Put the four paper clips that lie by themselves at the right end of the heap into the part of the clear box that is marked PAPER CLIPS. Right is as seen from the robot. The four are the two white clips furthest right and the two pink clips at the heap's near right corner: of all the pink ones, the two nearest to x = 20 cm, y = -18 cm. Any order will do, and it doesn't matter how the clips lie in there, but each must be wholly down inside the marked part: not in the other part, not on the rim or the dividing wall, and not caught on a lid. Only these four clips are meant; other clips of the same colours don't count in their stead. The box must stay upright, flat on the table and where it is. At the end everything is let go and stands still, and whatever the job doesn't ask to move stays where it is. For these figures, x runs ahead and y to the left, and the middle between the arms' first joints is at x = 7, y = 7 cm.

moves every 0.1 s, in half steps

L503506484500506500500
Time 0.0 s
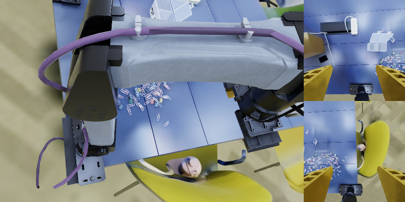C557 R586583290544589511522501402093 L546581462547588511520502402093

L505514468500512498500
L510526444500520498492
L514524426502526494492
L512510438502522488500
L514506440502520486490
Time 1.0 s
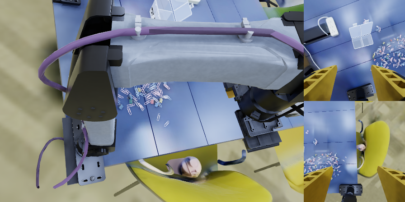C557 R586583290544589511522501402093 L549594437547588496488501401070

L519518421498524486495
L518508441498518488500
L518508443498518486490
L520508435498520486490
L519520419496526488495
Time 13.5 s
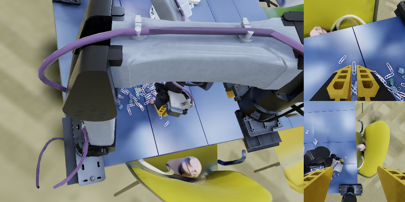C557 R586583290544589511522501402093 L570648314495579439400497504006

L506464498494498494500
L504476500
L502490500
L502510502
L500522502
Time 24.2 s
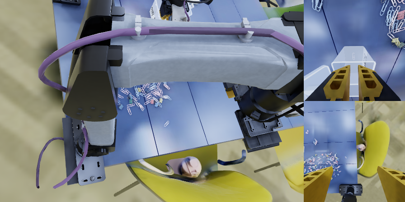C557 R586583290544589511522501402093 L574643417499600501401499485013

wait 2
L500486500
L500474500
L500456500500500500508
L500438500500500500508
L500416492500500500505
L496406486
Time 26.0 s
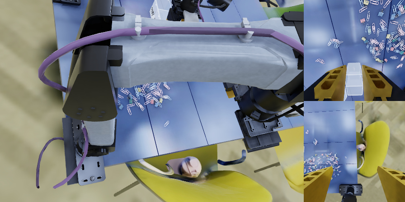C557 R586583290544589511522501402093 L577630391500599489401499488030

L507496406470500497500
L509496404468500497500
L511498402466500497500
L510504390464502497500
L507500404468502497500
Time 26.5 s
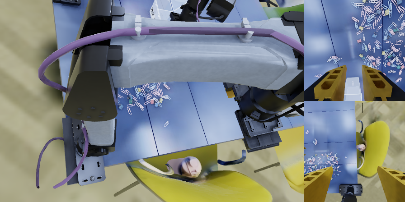C557 R586583290544589511522501402093 L576633376501597476401499490030

L505498402468502497500
L507498400466502497500
L504506388464502499500
L501506406468502501500
L501506404468502501500
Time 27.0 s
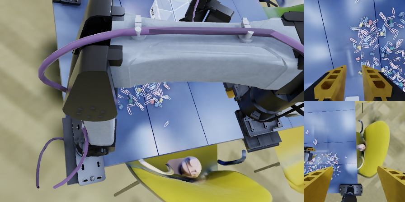C557 R586583290544589511522501402093 L577635362503593464400500492030

L503504400466502499500
L502510388462504499500
L499508406468504501500
L499510406468504503500
L501508402466504503500
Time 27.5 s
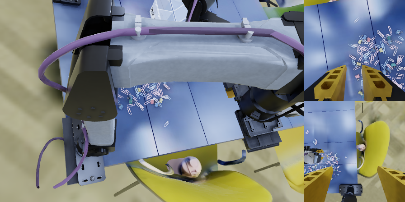C557 R586583290544589511522501402093 L577638348503588452400500493030

L502510390462504501500
L501502404466506501500
L503496400464506499500
L507492396462506497500
L508494388460506497500
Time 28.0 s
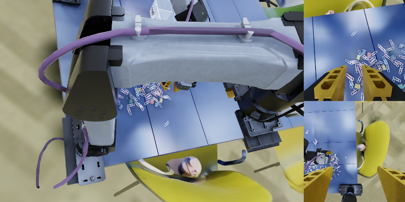C557 R586583290544589511522501402093 L576645334502582442400498494030

L506496382458506497500
L506488388460506497500
L509480398462506495500
L511470422466506495500
L512468432470506495500
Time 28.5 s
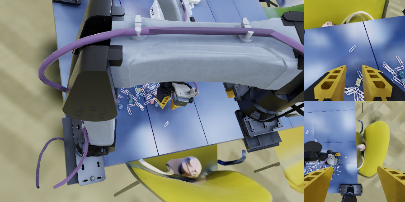C557 R586583290544589511522501402093 L576651321501574433400497496030

L510470438474506497500
L508474436476506497500
L500478440478506497500
L496478446480506499500
L498476450482506499500
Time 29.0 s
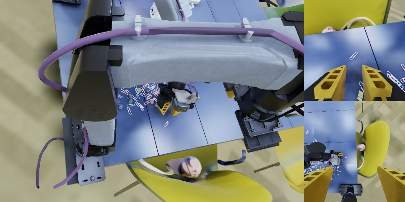C557 R586583290544589511522501402093 L577652316502571430400498496030

L502476450482506499500
L502476452482506499500
L501478456484506499500
L497476462484506499500
L497474466486506498500
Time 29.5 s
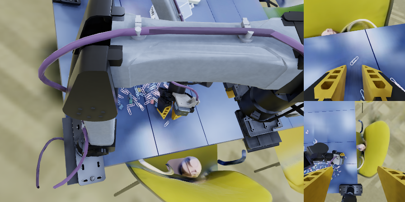C557 R586583290544589511522501402093 L577653313502570429400498496030

L499472468486506498500
L499472470486506498500
L499474470486506498500
L495480476488506500500
L495486482490504498500
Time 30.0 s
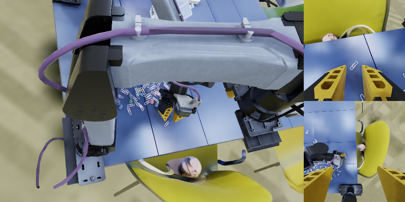C557 R586583290544589511522501402093 L577650310501567426400498497030

L498492490494502498500
L502496496
hold
L500502504
L500504504
L500504504
L500504504
L500504504
L500504504
L500504504
L500504504
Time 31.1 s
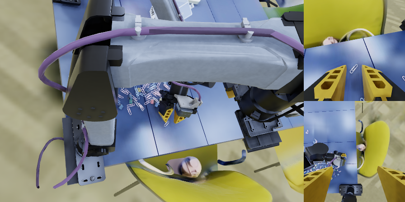C557 R586583290544589511522501402093 L577649308501565424400499498030

L498510504502502502500
L498516504
L496522504
L496528504502504500500
L496526504
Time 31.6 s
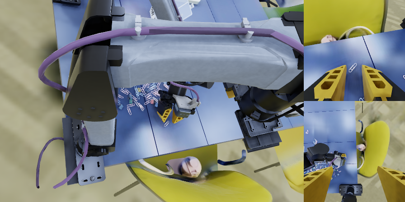C557 R586583290544589511522501402093 L577651309500566425400498498030

L500522500
L500524498
L500524498
L500524500
L500524500
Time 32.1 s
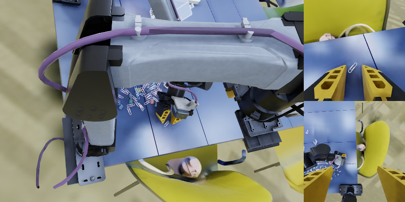C557 R586583290544589511522501402093 L577653309500566425400498498030

L500520500
L500516500
L498514500
L500512500
L500512500
L498512500
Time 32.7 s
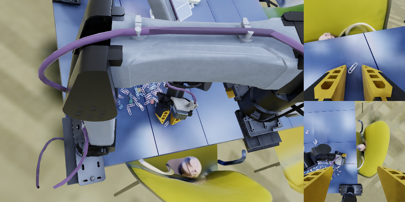C557 R586583290544589511522501402093 L577655309500566425400498498030

L498510500
L498504500
L498504500
L498504500
L498504502
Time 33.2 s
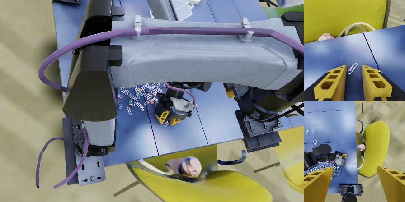C557 R586583290544589511522501402093 L577655309500565424400499500030

L500504502
L500504502
L500504502
L500504502
L500504502
L500504502
L500504502500500502477
L498504502500500502477
L498504502500500502490
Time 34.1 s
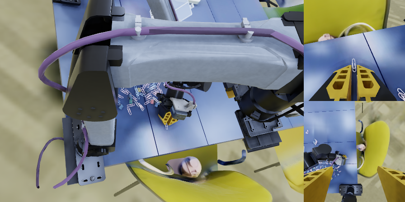C557 R586583290544589511522501402093 L577655308499565424400500500007

L496504502
L496504502
L498504502
L498504502
L498504502
L500498498
L502490492
L502476492
L504460494
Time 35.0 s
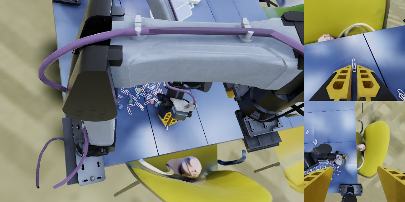C557 R586583290544589511522501402093 L577655308499565424400499501007

L504444496
L506428494
L508422492
L508424492496498496500
L508434492496498494500
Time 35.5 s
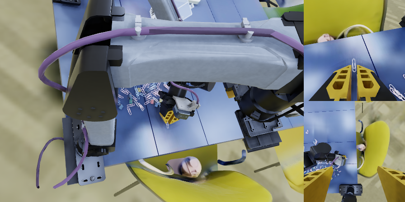C557 R586583290544589511522501402093 L576652309497567426400496501007

L508438492496498494500
L510438490494498492500
L512438488494498492500
L512438488492498490500
L512438488492498490500
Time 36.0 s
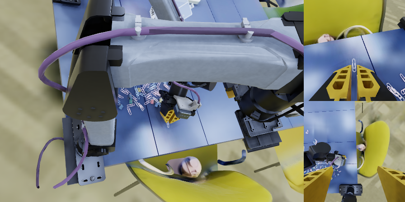C557 R586583290544589511522501402093 L576651309496568426400495501007

L510448490494498492500
L510450490494498492500
L508456492494498492500
L502470498
L502476498
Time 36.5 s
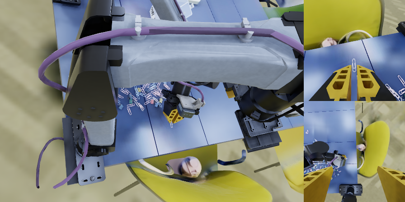C557 R586583290544589511522501402093 L577646308498566425400497500007

L500482500
L500494500
L500506502
L502512502
L502510500
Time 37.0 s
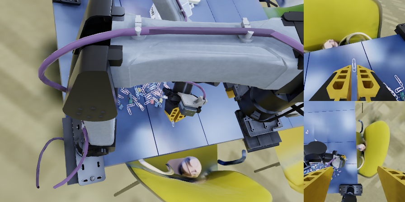C557 R586583290544589511522501402093 L577644308499566425400498500007

L502506500
L502504498
L502504498
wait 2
L501496516504500500500
L501490534508500500500
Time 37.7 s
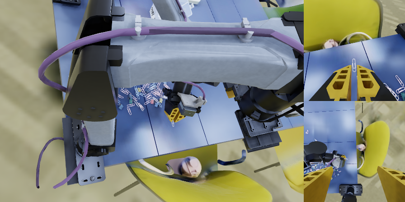C557 R586583290544589511522501402093 L577644308499566425400498500007

L500482562516498501500
L499470584522498499500
L501468584520498499500
L503470594524498499500
L501484602526498501500
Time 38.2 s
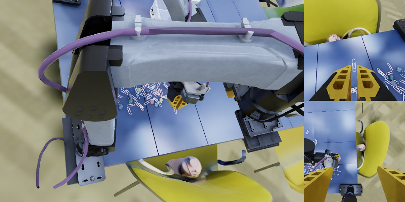C557 R586583290544589511522501402093 L577638318502571430400500497007

L494494610532498505500
L489502592528500505500
L489498594528500505500
L487498600528500505500
L488496612532500507500
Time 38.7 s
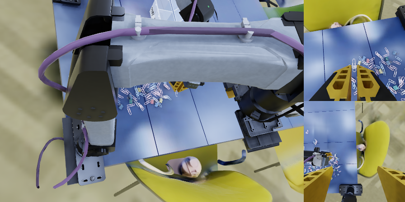C557 R586583290544589511522501402093 L578636333504580440400500494007

L489496596526500507500
L489496598526500507500
L483500605528500509500
L480500615532500509500
L483500599528500509500
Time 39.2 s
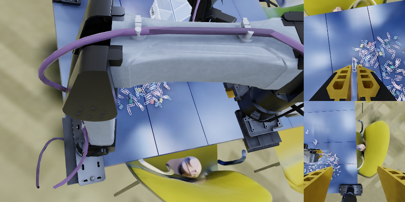C557 R586583290544589511522501402093 L579633349505587451400501491007

L481496599528500509500
L479498603530502509500
L478496615532502511500
L477498601528502511500
L475498603528500513500
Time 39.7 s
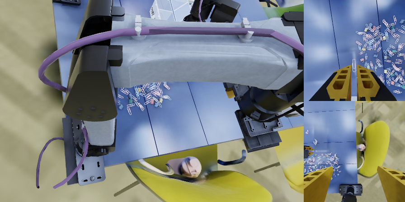C557 R586583290544589511522501402093 L581630363508592461401503488007

L471498605528502513500
L470498615533502515508
L471498599528502513500
L469496601529502515500
L465498603529502515500
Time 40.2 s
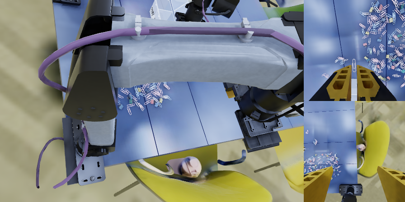C557 R586583290544589511522501402093 L582629378507596473401504486007

L462496615531500517500
L465496601527500515500
L463498601529502515500
L457502601529502517500
L454504612533502519500
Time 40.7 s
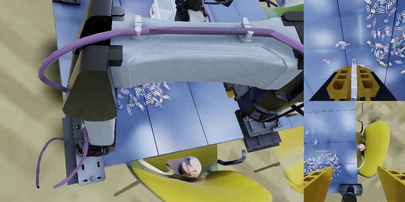C557 R586583290544589511522501402093 L581628394507599486401505484007

L454502622531500519500
L454502622529502519500
L453502598523504519500
L453514584517506517500
L452528574513506518500
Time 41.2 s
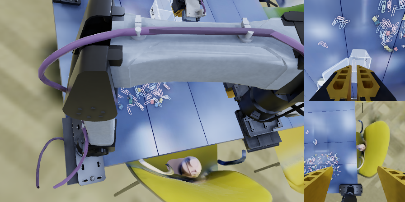C557 R586583290544589511522501402093 L578629411504600497402503481007

L458542557509506516500
L475544541506506510500
L485532523504506506500
L486528514504506504500
L488524514504506504500
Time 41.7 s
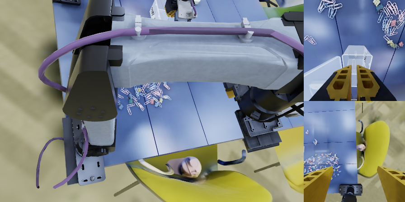C557 R586583290544589511522501402093 L576636415502600498402501482007

L484524515504506506500
L484520515504506508500
L484520515504504508500
L482522515504504510500
L478522515504504510500
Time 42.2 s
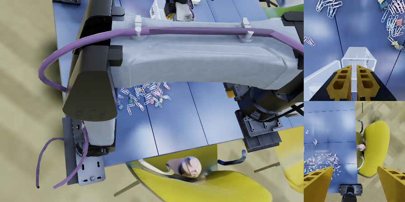C557 R586583290544589511522501402093 L577639415503600498402503482007

L478522515504504510500
L478526515504504512500
L478522515504504512500
L478518515504504512500
L476516515504504512500
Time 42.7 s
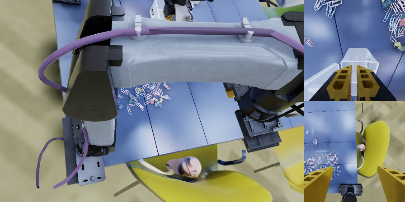C557 R586583290544589511522501402093 L577641415504600498402504482007

L476514515504504512500
L476514515504504514500
L478512515504504512500
L480510513504502512500
L480510511504500512500
